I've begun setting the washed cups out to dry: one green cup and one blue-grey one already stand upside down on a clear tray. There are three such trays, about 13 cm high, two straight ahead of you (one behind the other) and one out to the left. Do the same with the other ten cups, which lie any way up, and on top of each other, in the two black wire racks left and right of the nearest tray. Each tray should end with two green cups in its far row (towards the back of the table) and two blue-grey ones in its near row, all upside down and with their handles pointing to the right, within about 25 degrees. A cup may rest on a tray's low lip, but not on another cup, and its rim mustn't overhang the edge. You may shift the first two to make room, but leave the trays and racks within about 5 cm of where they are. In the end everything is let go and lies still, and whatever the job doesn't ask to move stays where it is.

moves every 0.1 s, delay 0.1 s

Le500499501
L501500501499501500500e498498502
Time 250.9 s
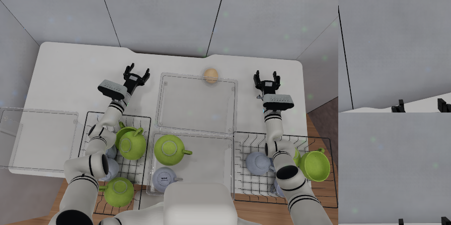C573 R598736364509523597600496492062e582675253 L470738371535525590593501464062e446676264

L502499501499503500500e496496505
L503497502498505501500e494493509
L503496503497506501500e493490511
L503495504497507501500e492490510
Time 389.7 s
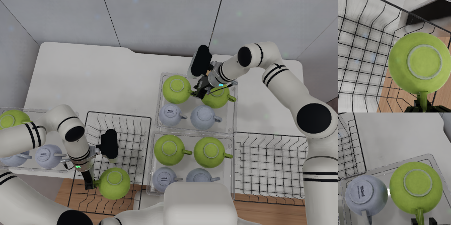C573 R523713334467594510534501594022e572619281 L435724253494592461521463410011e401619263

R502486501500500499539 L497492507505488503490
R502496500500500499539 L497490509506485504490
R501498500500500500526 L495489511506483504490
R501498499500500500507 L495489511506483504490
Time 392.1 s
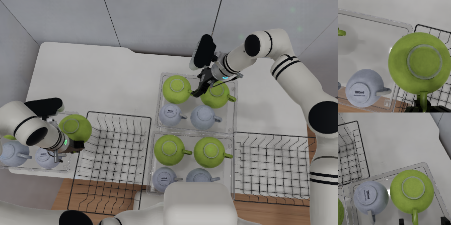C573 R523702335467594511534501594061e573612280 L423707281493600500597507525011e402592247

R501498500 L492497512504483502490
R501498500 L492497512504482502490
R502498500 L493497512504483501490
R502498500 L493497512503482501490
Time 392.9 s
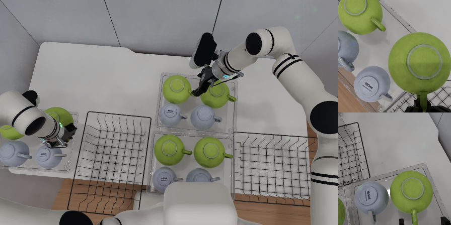C573 R523700335467594511534501594061e573611280 L417706290489599504571505570011e403593249

R501498500 L492498511502482500490
R501499500 L493497511502482500490
R501499499 L493497511502482500490
R501498500 L494497512502482499490
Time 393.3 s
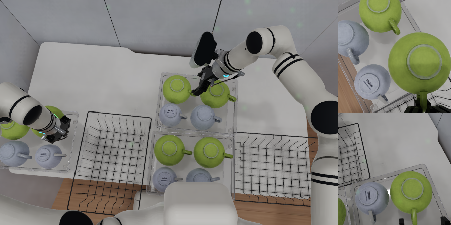C573 R523699335467594511534501594061e573611280 L414705294488599504550503587011e403594251

R501498499 L493502511502482499490
R501498500 L492508511502482499490
L496514507501489499490
L500515503500497500490
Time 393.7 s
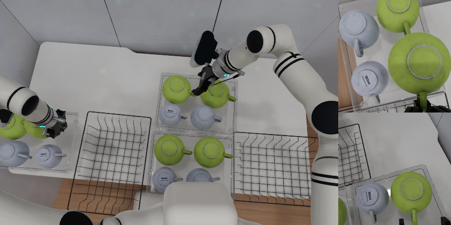C573 R523698335467594511534501594061e573610279 L411708299489599504525499597011e403596254

R501500499 L501514499
L500511499
L499509500500499500490
L499508500
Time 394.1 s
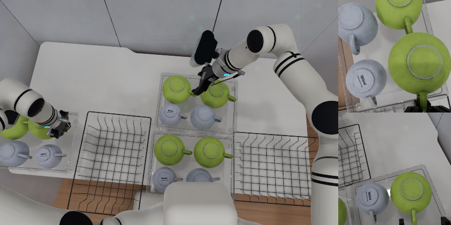C573 R523698335467594511534501594061e573610279 L411712299489599503525500597011e403599257

L499507500
R501500500 L499507499
L499507499500499500490
L499505499
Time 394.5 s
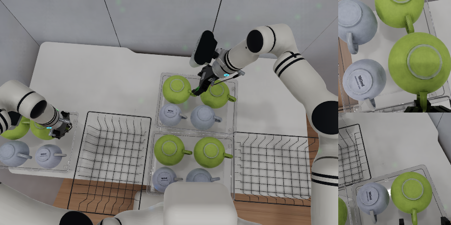C573 R523698335467594511534501594061e573610279 L411716299489599503524499597011e403601258

hold
hold
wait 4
L500504500
L500508500
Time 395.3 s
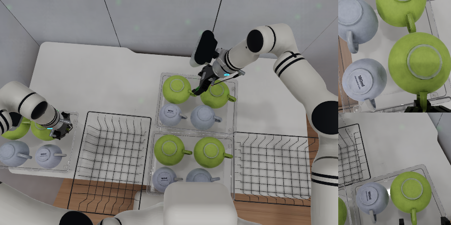C573 R523698335467594511534501594061e573610279 L411717299489599503524499597011e403602258

L502511499
L502510499
L501507499
L500506499
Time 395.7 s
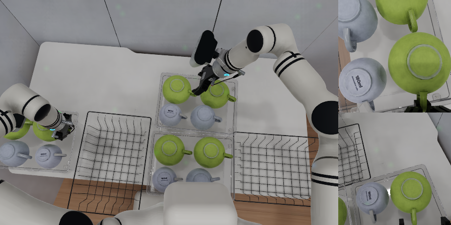C573 R523698335468594511534501594061e573610279 L411720299489599503524499597011e403604259

L500507500
L501506500
L501506500
L501506499
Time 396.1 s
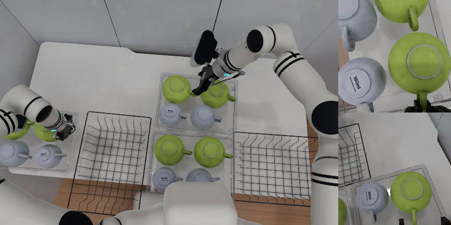C573 R523698335468594511534501594061e573610279 L411723299489599503524499597011e403605260

L501504499
hold
hold
hold
